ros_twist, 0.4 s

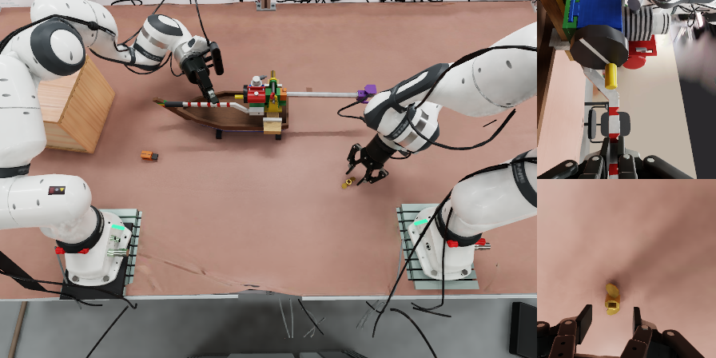R 171 -280 40, -31 40 -87, -79 -61 0, 47. L 378 165 178, -88 -47 2, 2 -1 100, 12. Camera -225 8 1027, 37 -1 -93, -2 -100 0

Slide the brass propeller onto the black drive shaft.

right_twist: {linear: {x: -0.009, y: 0.012, z: -0.025}, angular: {x: 0.00, y: 0.00, z: 0.00}}
right_gripper: {position: 0.048}
left_twist: {linear: {x: -0.001, y: 0.001, z: 0.001}, angular: {x: 0.00, y: 0.00, z: 0.00}}
left_gripper: {position: 0.000}
